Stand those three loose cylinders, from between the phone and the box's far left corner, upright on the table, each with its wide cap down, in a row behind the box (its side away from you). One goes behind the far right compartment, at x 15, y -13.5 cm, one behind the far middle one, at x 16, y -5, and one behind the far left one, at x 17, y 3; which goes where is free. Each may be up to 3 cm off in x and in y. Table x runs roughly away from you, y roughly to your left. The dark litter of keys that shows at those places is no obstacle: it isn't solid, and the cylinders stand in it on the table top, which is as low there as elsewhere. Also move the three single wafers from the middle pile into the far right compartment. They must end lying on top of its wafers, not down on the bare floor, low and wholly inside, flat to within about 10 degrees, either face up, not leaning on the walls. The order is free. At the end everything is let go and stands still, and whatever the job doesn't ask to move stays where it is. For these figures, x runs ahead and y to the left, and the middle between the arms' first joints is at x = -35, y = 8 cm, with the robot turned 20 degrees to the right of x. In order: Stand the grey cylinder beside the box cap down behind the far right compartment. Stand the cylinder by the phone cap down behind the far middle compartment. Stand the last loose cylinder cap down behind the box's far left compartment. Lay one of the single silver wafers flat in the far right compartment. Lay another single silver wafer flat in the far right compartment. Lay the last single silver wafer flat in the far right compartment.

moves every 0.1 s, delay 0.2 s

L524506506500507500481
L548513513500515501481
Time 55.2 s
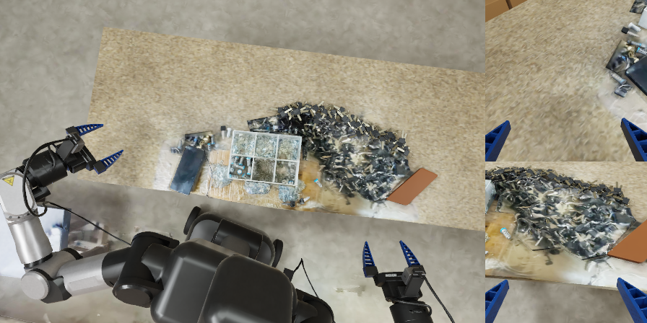C586 R605716203497557582600501502102e564680097 L392719284563558551563499422102e369691189

L558515516500519501472
L557515515500518501481e496487537
L558514515500518501472e498484540
L557516513499518502480
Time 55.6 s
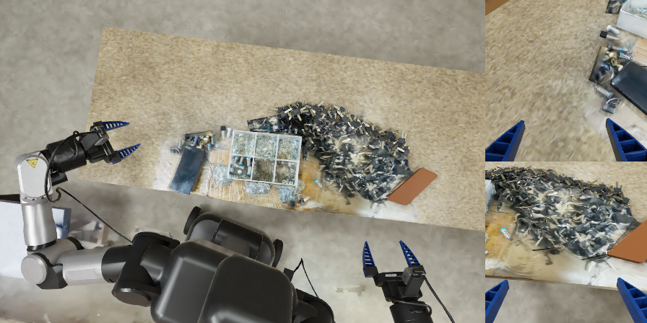C586 R605716203497557582600501502102e564680097 L411724289572558538546500411071e368691199

L554514513500518502475
L552513512500518503484
L547510509501519507483
L542508506502520509490
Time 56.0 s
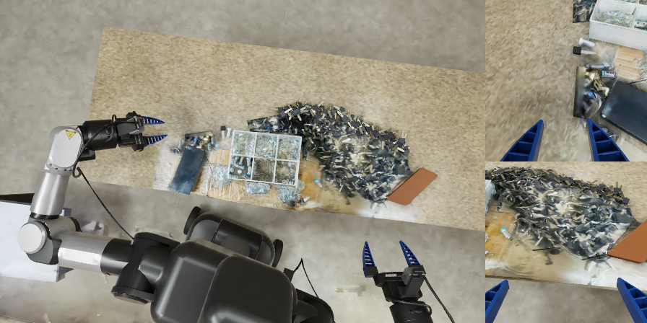C586 R605716203497557582600501502102e564680097 L434731294578561517521501402036e370686217

L537506504503521512490
L534505501504521514494
L531501500506522515500
L530501497506522516500
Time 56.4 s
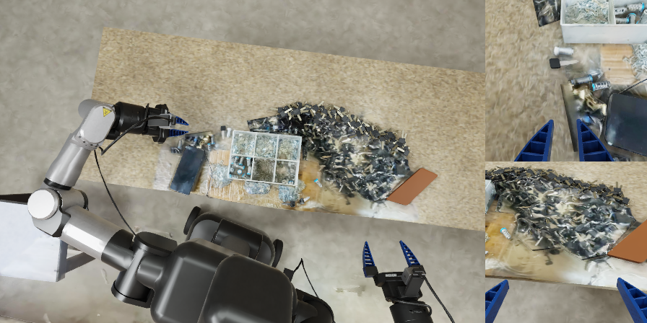C586 R605716203497557582600501502102e564680097 L450735296569572497492503400020e378683237

L529499496506522517500e535493537
L527500495506523517500e539488535
L525500496506523518500
L526501495506523518500
